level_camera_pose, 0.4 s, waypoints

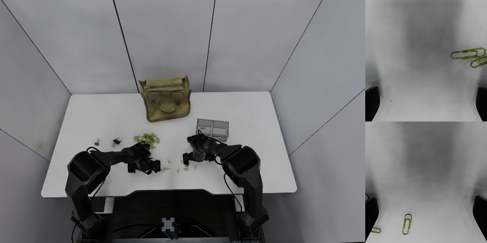R 78 1014 378, 5 100 3, 99 -5 12, 99. L -180 1015 331, -6 100 1, 100 6 5, 98. Camera 1030, 0 86 51, 100 0 0
R520753345505600503599495512099 L455754333494600501600506505098

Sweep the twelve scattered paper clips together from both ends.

R511753344506600500599494512099 L465754335494600499599506511099
